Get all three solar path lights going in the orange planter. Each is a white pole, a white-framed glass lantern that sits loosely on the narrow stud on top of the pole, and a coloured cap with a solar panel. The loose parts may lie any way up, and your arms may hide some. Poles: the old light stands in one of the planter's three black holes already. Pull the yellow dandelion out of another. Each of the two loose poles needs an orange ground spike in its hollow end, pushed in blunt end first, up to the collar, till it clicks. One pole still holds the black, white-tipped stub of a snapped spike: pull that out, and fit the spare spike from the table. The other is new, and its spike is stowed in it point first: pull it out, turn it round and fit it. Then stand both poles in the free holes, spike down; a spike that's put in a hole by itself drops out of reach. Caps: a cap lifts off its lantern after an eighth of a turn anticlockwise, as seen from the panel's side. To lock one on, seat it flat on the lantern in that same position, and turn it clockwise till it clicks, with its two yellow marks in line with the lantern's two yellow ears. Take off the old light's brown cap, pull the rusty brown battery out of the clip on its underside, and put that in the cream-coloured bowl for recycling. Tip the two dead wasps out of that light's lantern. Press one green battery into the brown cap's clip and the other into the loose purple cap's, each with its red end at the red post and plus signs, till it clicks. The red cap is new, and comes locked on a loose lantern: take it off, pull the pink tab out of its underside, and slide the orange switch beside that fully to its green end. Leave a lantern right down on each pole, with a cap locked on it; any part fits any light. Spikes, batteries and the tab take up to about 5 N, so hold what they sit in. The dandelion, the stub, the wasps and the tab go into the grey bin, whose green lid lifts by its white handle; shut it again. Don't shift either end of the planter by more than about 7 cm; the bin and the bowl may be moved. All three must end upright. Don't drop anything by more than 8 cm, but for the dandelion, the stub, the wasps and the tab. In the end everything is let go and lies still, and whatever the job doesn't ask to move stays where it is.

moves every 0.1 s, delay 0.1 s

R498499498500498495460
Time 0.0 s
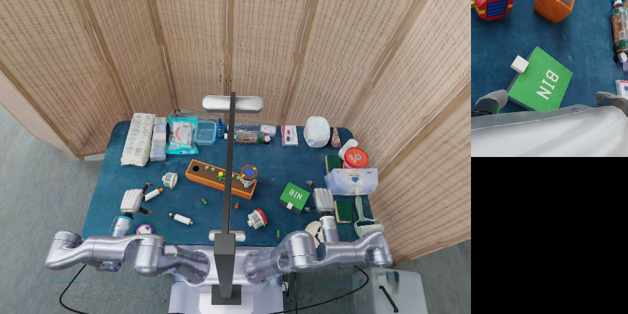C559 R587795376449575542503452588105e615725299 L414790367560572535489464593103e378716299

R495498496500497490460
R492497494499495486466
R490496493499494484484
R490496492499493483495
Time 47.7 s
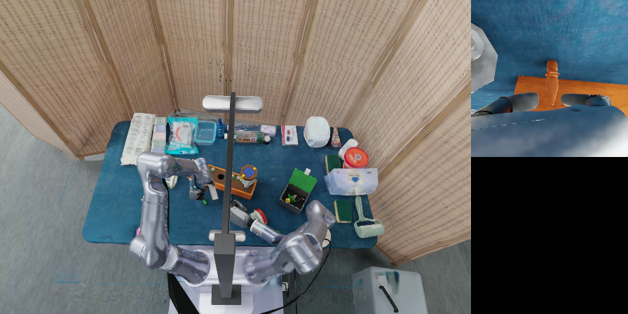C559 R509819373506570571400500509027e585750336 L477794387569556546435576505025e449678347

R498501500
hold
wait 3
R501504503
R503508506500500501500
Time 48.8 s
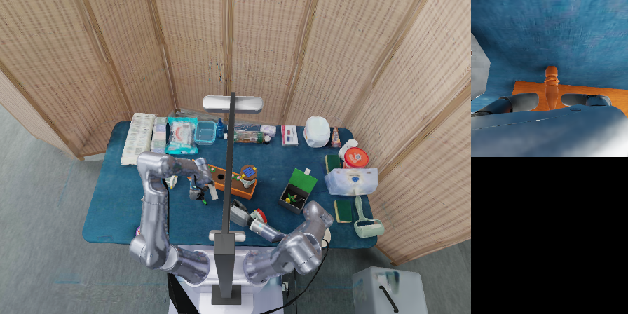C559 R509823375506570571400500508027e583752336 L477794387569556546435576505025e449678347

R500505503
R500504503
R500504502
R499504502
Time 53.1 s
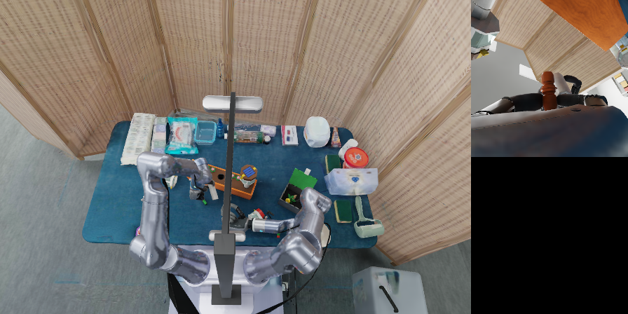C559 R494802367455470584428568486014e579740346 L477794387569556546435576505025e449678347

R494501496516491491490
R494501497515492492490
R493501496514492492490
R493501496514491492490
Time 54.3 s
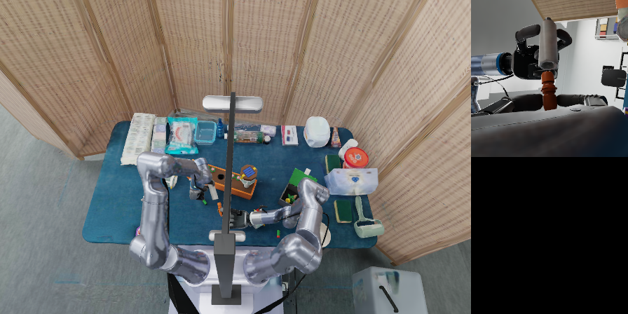C559 R487804362419452534455588516014e575731352 L477794387569556546435576505025e449678347

hold
hold
hold
hold
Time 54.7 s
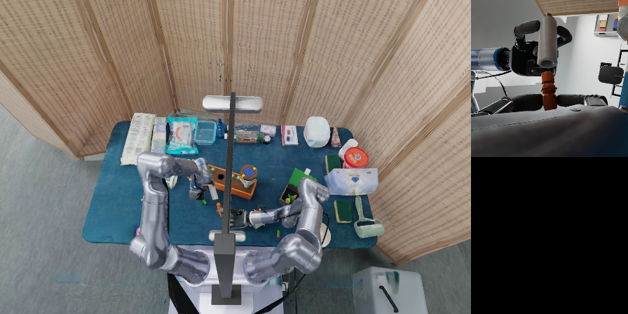C559 R487804362418453532456588518014e575730352 L477794387569556546435576505025e449678347

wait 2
R498498502499498499490
R497496504499496498490
R497496504500495498490
R498496504499495498490
R498496503499495498490
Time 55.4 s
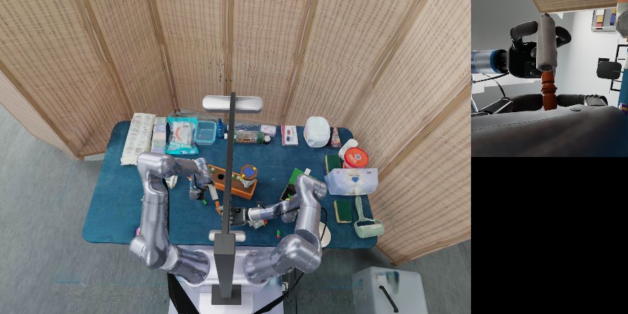C559 R486803363416455530457589514014e572727354 L477794387569556546435576505025e449678347

R498496503500495498490
R498498504500497499490
R499498505
R498498506
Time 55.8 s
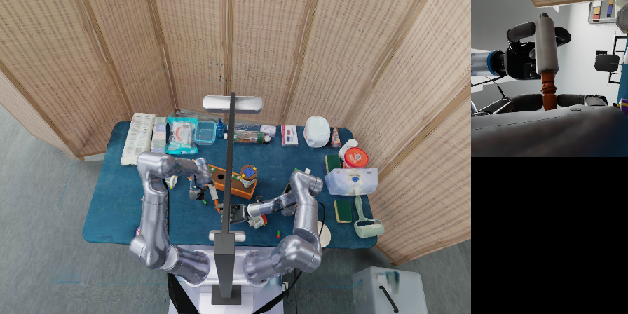C559 R485801365413457526458590510014e568723356 L477794387569556546435576505025e449678347

R497498507
R499498505
R499498505
R498498507
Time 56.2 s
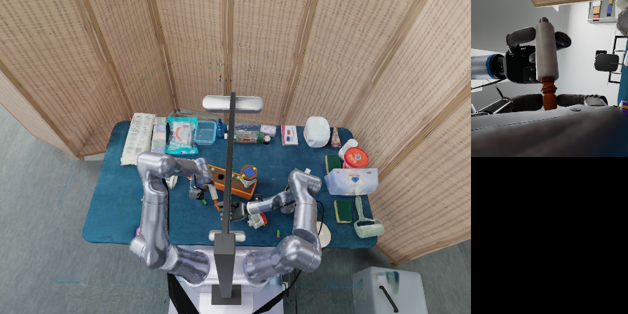C559 R484801367413457526459590510014e566722356 L477794387569556546435576505025e449678347

R498497508
R498498507
R499498506
R500499504
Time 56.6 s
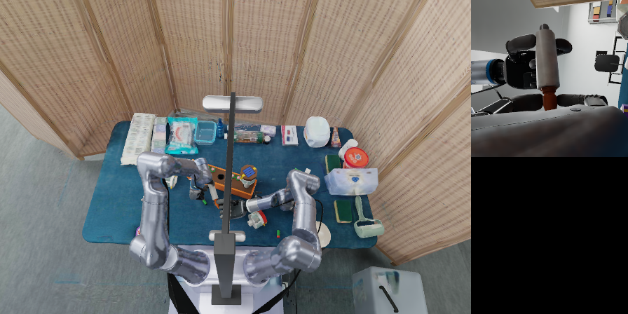C559 R483800369413457526459590510014e565722357 L477794387569556546435576505025e449678347

R500499503
R500499503
R500499503
R500499503
R500499503
R500499503
R500499503
R500499502
R500499502
R500499502
R500499502
R500499502
R500499502
R500499502
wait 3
R500499502501501500522
R500499502501501500522
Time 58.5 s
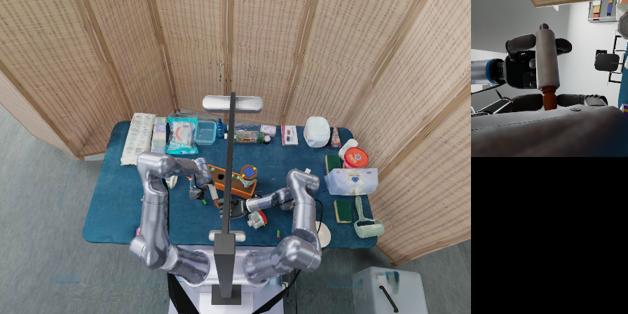C559 R483800369413457525459590510015e565721357 L477794387569556546435576505025e449678347

R499500501499501500514
R500502496499499500505
R500502496
R500502496
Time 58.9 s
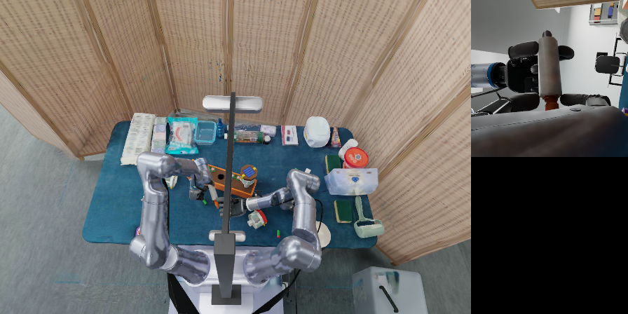C559 R483799371414457526458590511025e565721357 L477794386569556546435576505025e448678347

R500502496
R510503493 L496499509505503499490
R520504490 L491499515510506499490
R524493488500501499500 L483498520513507500490
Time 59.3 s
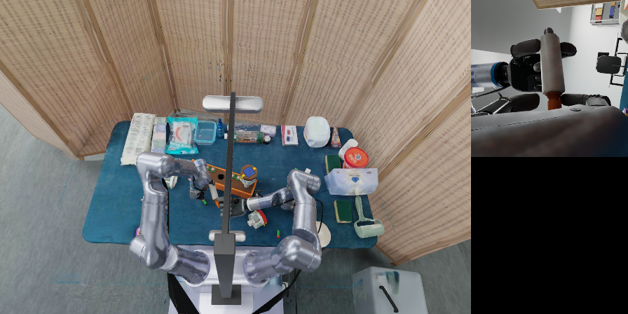C559 R485799371414456526458590512026e566721356 L478794388572552546437577510025e449677347

R522479484500501500500 L474498523515508502490
R513480488 L474500516510505503490
R505477494500502502500 L486500510507507501490
R502471493501503502500 L488498516510507500490
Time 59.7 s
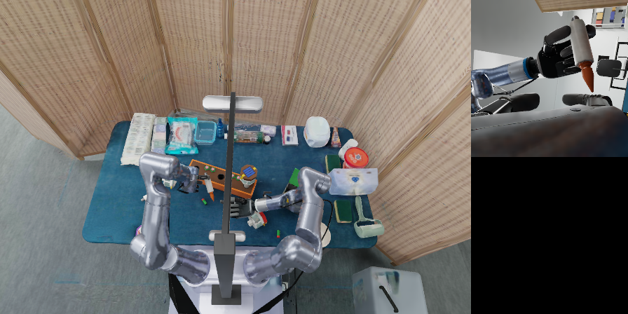C559 R492792368415455528458590514028e573714355 L472793396576543549439574529026e451676345

R501469494500503502500 L485500513510508501490
R501473495500502501500 L485498516512509500490
R501474494501502501500 L485495521516509499490
R500485494 L482495523517509498490
